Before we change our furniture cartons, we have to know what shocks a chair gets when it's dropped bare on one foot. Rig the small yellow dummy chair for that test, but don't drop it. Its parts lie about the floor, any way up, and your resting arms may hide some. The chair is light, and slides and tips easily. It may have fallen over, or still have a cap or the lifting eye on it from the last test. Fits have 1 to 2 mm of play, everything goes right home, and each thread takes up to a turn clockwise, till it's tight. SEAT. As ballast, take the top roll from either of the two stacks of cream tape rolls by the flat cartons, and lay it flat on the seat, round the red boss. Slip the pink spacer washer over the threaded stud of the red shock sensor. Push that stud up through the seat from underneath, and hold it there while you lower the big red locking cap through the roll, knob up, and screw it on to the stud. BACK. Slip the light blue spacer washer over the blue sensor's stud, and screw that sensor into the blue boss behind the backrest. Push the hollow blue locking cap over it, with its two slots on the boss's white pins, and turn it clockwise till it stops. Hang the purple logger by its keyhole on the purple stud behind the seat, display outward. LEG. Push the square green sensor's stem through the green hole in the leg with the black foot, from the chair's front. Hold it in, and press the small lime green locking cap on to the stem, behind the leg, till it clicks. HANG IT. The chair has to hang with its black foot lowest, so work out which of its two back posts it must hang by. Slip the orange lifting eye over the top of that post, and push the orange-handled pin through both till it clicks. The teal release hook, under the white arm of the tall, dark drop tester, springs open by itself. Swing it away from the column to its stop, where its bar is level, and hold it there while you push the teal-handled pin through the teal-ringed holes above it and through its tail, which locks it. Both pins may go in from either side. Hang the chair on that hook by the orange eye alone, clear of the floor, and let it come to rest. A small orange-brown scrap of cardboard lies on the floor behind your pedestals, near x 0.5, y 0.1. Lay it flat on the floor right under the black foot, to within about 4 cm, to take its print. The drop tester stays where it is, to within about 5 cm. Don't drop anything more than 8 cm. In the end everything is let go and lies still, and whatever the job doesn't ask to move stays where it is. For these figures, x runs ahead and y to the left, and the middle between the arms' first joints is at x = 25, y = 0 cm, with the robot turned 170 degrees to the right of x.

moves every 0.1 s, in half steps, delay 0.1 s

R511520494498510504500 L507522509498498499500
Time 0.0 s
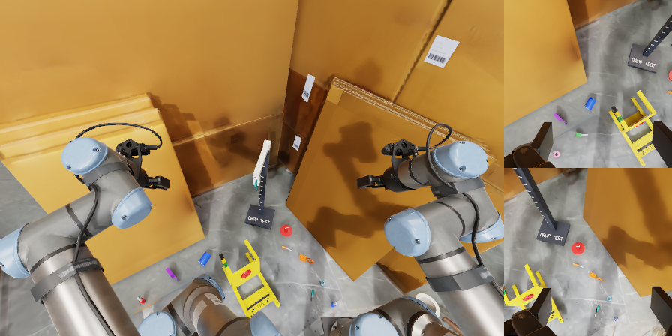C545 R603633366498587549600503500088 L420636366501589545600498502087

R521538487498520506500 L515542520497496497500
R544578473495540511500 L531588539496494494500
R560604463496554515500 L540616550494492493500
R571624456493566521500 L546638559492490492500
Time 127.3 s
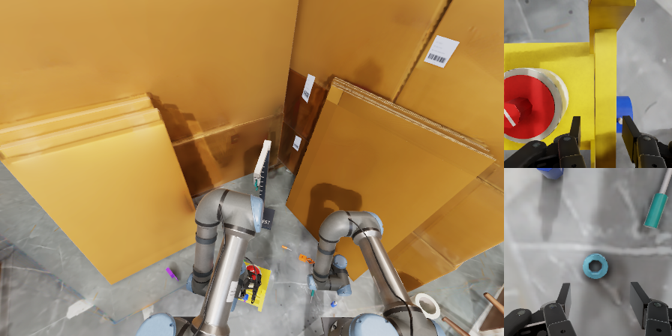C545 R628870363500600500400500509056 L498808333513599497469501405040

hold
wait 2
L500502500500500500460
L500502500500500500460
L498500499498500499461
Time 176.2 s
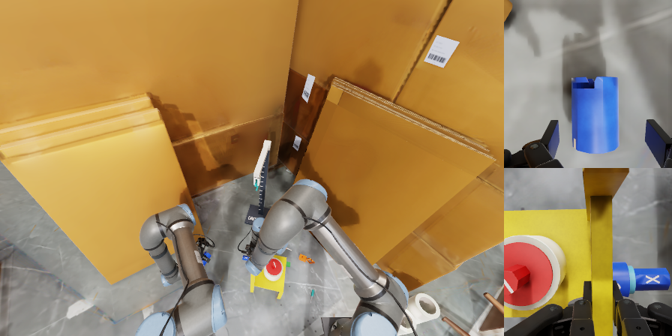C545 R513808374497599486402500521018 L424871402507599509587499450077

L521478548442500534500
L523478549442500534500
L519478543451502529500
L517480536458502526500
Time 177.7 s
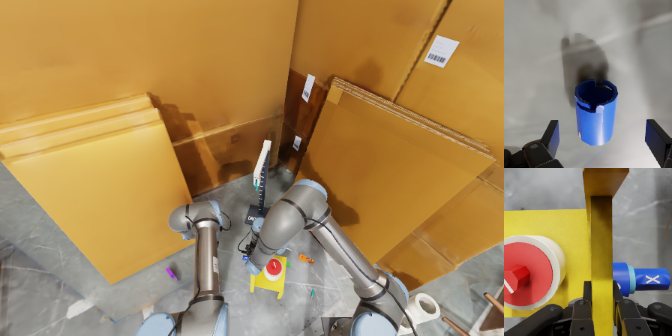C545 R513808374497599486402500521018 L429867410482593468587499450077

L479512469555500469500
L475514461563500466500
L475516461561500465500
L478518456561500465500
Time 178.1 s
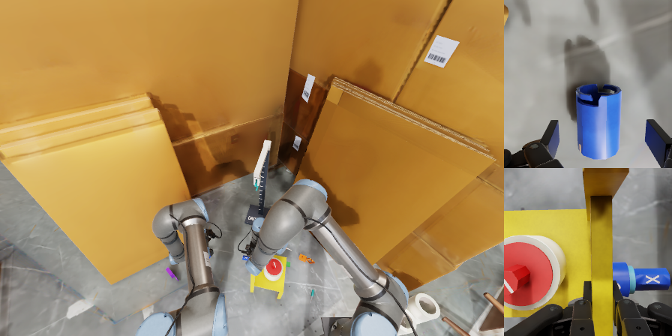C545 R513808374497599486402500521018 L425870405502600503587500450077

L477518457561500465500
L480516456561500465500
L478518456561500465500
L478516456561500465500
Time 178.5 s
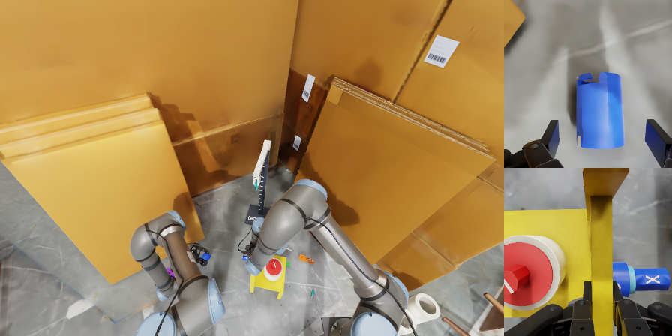C545 R513808374497599486402500521018 L420872397523588540587500450077

L474516458560498467500
L476514459560498467500
L477514457561500465500
L479510463554500471500
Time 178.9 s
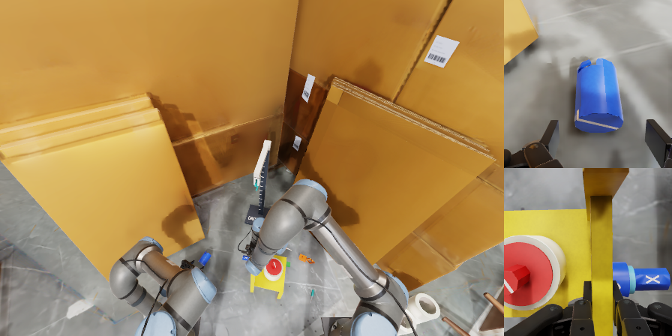C545 R513808374497599486402500521018 L416875389540559570587500450077

L480508470543500477500
L491504485523500488500
L495502496509500495500
hold
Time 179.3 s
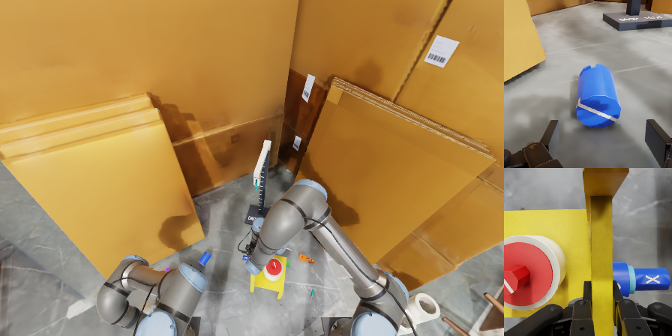C545 R513808374497599486402500521018 L413876384546536581587500450077

hold
hold
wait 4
L505498509488500508500
L510496517474500515500
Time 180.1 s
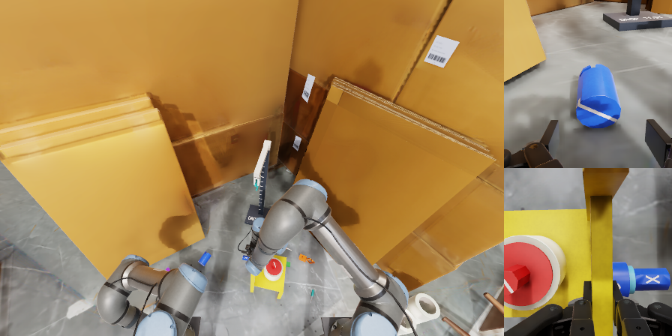C545 R513808374497599486402500521018 L413876385546537581587500450077

L520490530454500526500
L520486539445500531500
L522484544439500535500
L522484544439500535500
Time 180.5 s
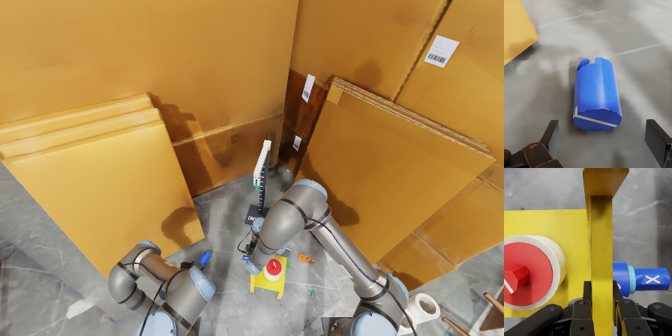C545 R513808374497599486402500521018 L417875390538565566587500450077

L522484544439500535500
L522482544439500535500
L521482542439500535500
L521480542439500535500
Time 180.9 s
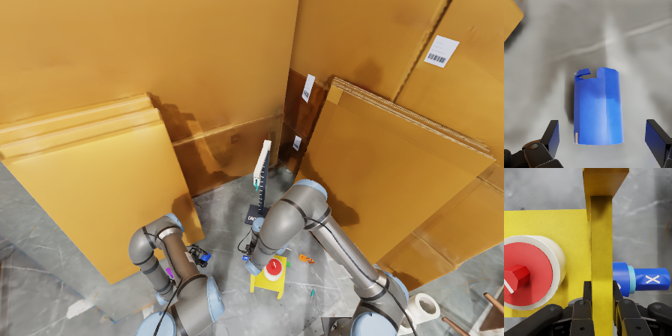C545 R513808374497599486402500521018 L422873399518594529587499450077

L520480544439500535500
L521478546441500536500
L521478546441500536500
L521476546441500536500
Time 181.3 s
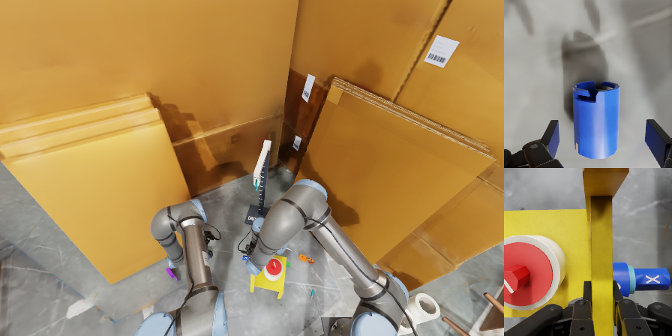C545 R513808374497599486402500521018 L425870405498600495587499450077

L518478540448500530500
L516482533458500526500
L509494515477500512500
L505498504491500505500
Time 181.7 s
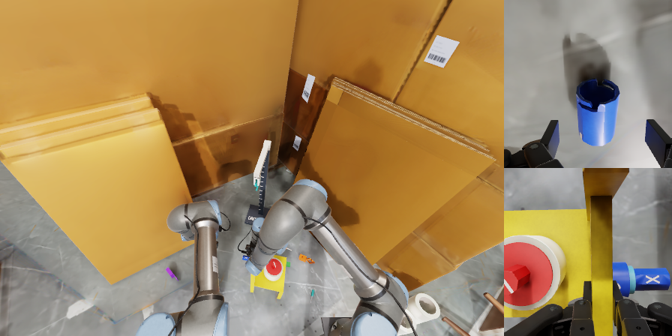C545 R513808374497599486402500521018 L429867412480592465587500451077

hold
hold
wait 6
L494504493514500493500
L489508484526500485500
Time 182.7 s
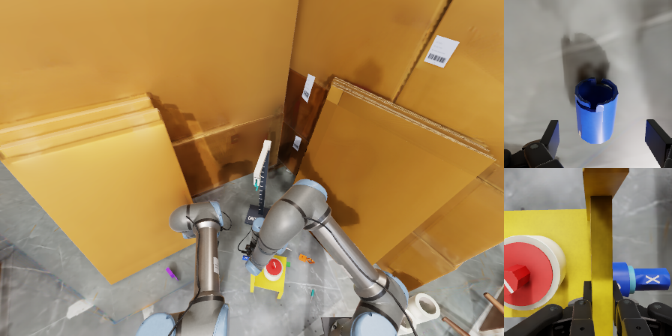C545 R513808374497599486402500521018 L429867411480591464587500451077

L483512469546500474500
L480514465555500469500
L477516457561500465500
L476518459561500465500
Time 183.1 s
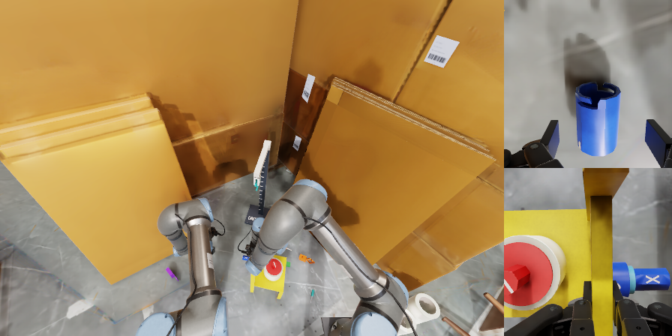C545 R513808374497599486402500521018 L425869407495600493587500451077

L479522454559502464500
L479520454561502465500
L480520455561500465500
L481518453561500465500
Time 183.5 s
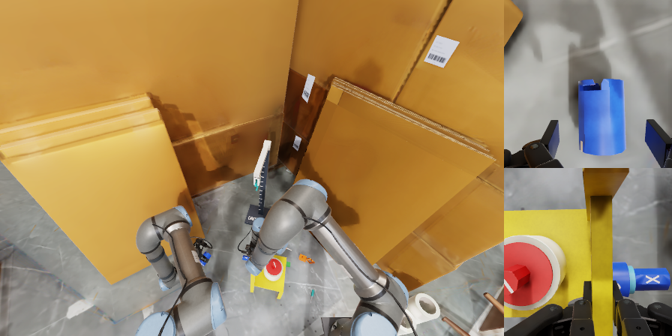C545 R513808374497599486402500521018 L421872400518593532587500450077

L481518453559500464500
L478516456561500465500
L478516456561500465500
L478514456563500466500
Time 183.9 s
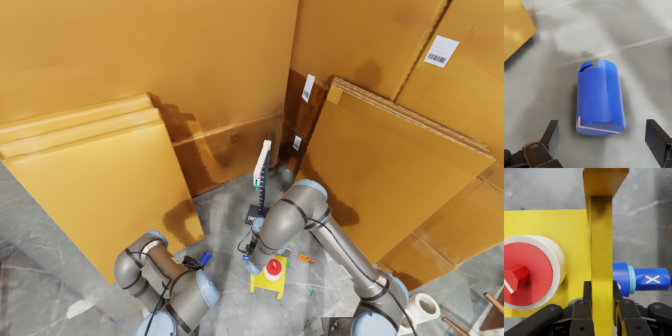C545 R513808374497599486402500521018 L417874391536568564587500451077

L481512463552500470500
L485510470543498477500
L494506484523500488500
L497504492511500496500
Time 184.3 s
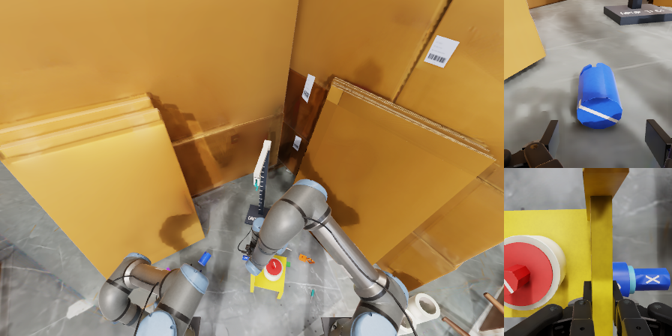C545 R513808374497599486402500521018 L413876385546538581587500451077

hold
hold
hold
hold
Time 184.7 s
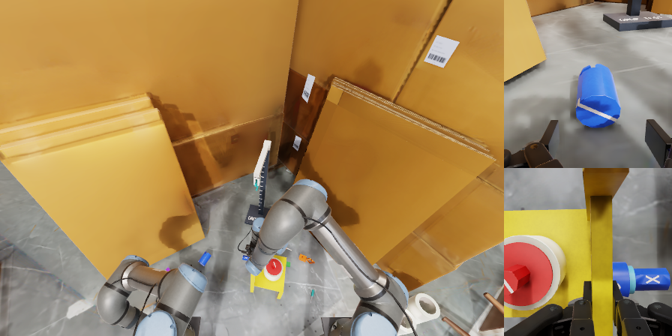C545 R513808374497599486402500521018 L413876384546535581587500451077

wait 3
L507498509486500507500
L512494518472500514500
L521490533454500526500
L523488538445500531500
L527486544439500535500
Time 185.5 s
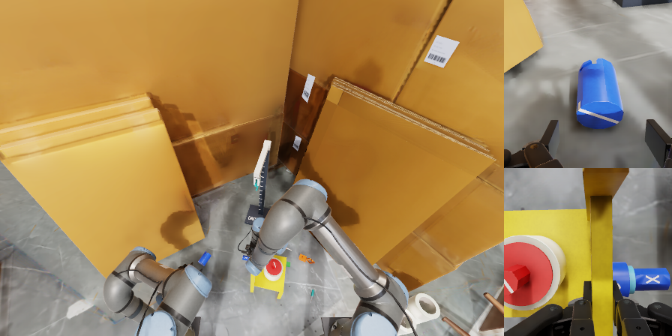C545 R513808374497599486402500521018 L415875388541556572587500450077

L526484542437498534500
L526484542439500535500
L524484541439500535500
L524484541439500535500
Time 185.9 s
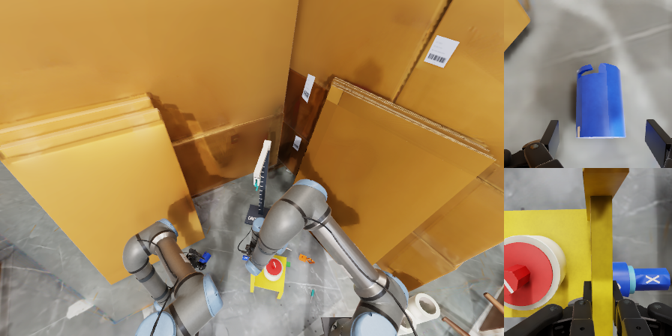C545 R513808374497599486402500521018 L420873396525587543587500450077

L526482540439500535500
L524482541439500535500
L523480543439500535500
L522480544439500535500
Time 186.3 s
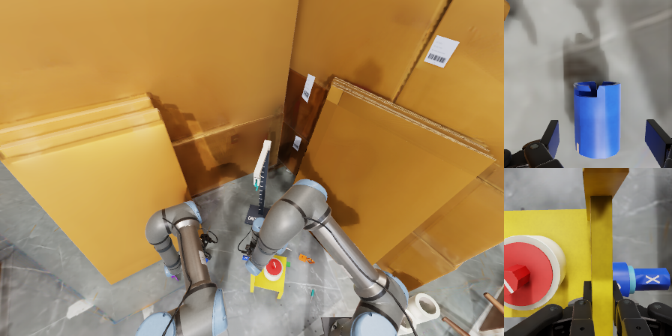C545 R513808374497599486402500521018 L424871403503600505587500450077

L525478543439500535500
L521482537449500528500
L516484529459500524500
L509496510477500512500
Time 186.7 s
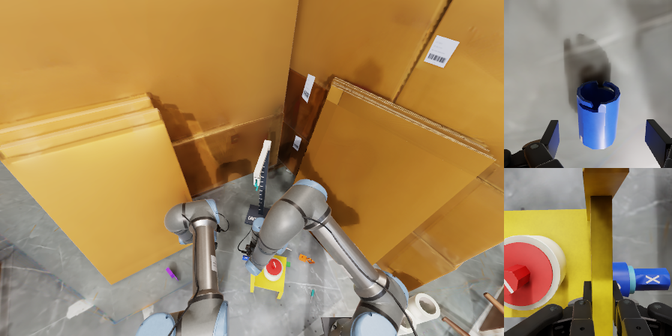C545 R513808374497599486402500521018 L428867411482593467587499450077

L506500502491500507500
L502504494
L502504496
L502504496
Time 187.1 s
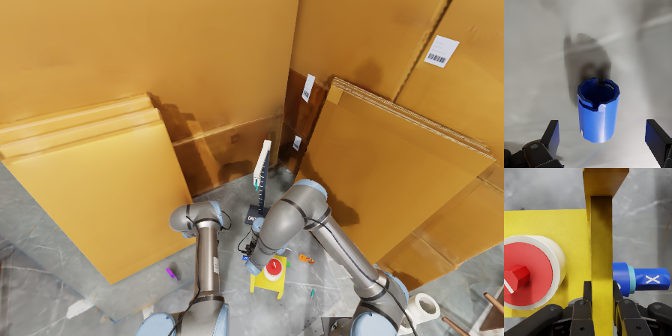C545 R513808374497599486402500521018 L429866412479591463587500450077

L500504496
L501504498
hold
hold
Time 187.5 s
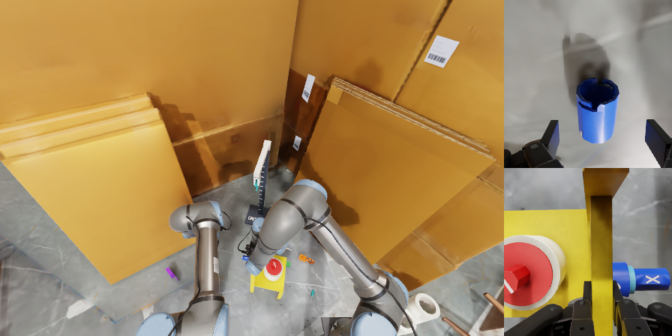C545 R513808374497599486402500521018 L429867412479591463587500450077

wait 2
L496504489514500493500
L491508481527500483500
L481510468546500474500
L476510470555500469500
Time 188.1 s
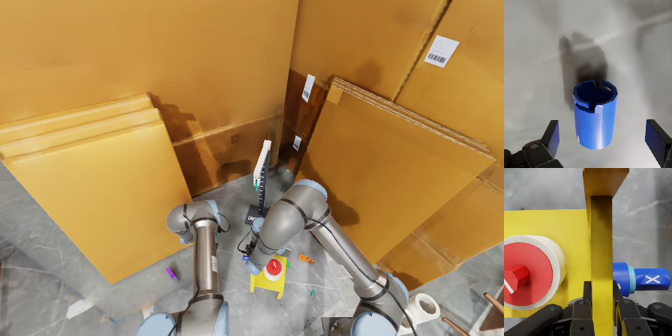C545 R513808374497599486402500521018 L428868409485595474587500450077

L475512461561500465500
L475516461561500465500
L478518456561500465500
L475516457561500465500
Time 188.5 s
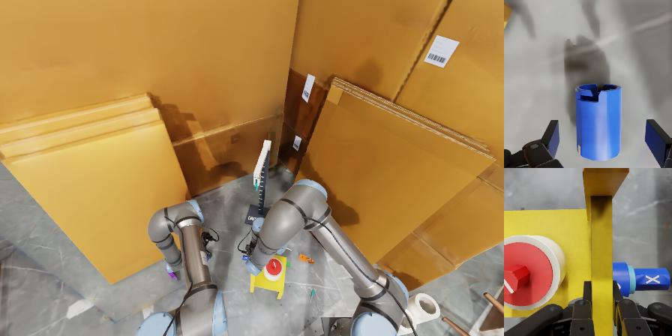C545 R513808374497599486402500521018 L423871402509598517587500450077

L478514456561500465500
L476514455561500465500
L479514454561500465500
L474514458563500466500
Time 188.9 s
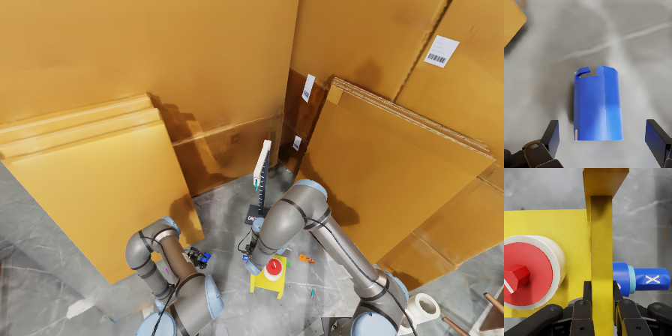C545 R513808374497599486402500521018 L419874394530580552587500450077

L476512459563498466500
L474512458561498465500
L476510464552498470500
L479508469543500477500
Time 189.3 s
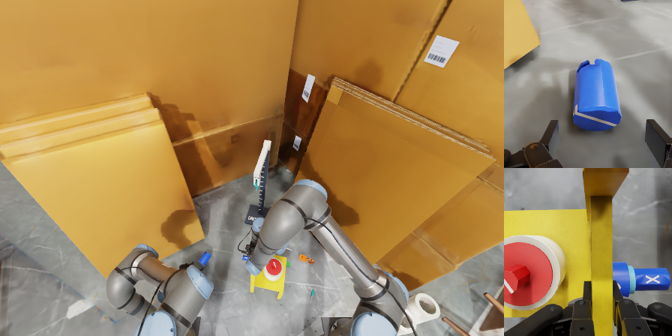C545 R513808374497599486402500521018 L415876387543551575587500451077

L489504484524500489500
L494500493511500496500
hold
hold
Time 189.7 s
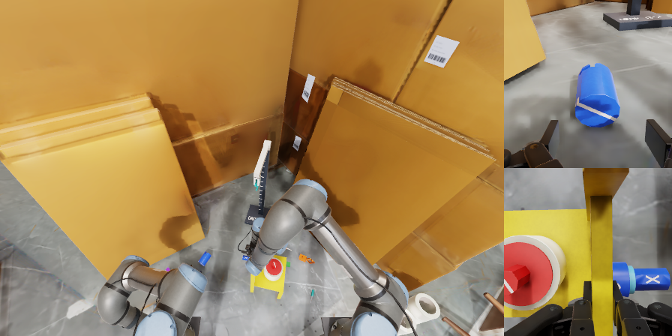C545 R513808374497599486402500521018 L413876384546535581587500451077

hold
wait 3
L508508521
L520516539
L530524552
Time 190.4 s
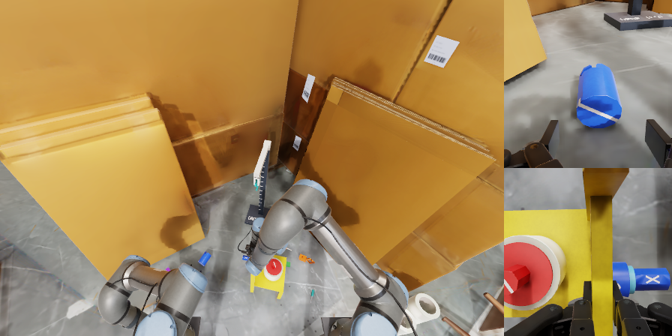C545 R513808374497599486402500521018 L414878388546536581587500451077

L533522549
L530522546
L528520540
L524518534
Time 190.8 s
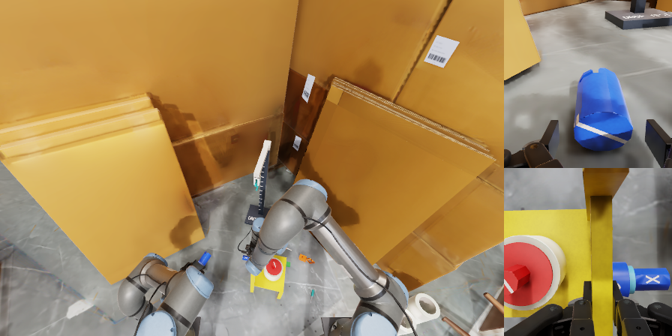C545 R513808374497599486402500521018 L419881396546535581587500451077

L523516532
L515510520
L508506508
hold
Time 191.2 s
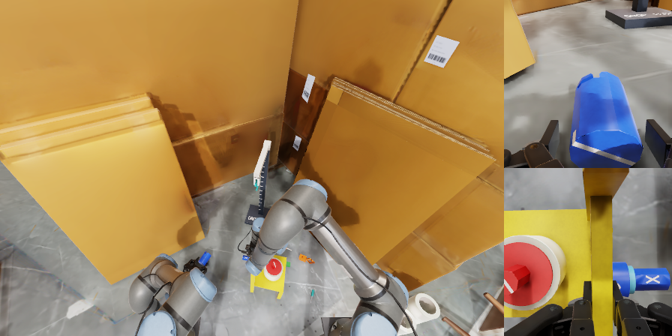C545 R513808374497599486402500521018 L422883400546535581587500451077

hold
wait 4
L500500500500500500460
L500500500500500500460
L500500500500500500460
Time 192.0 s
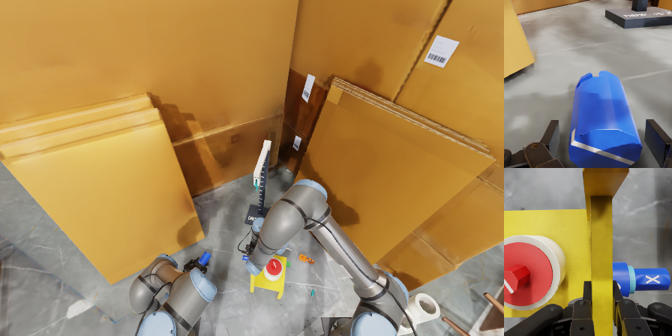C545 R513808374497599486402500521018 L422883400546535581587500451069

L500500500500500500460
L500500500500500500460
L500500500500500500460
L500500500500500500460
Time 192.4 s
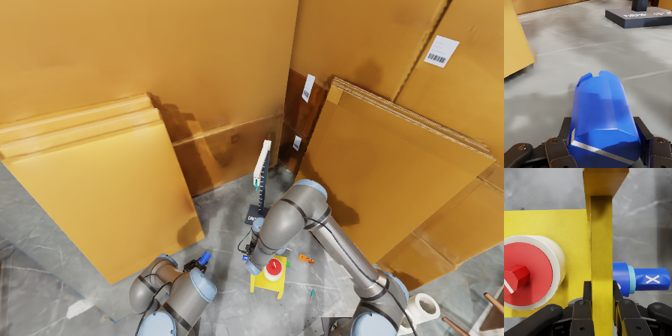C545 R513808374497599486402500521018 L422883400546535581587500451055

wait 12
L500478500
L500458500
L510424498502508501490
L519408495502516501490
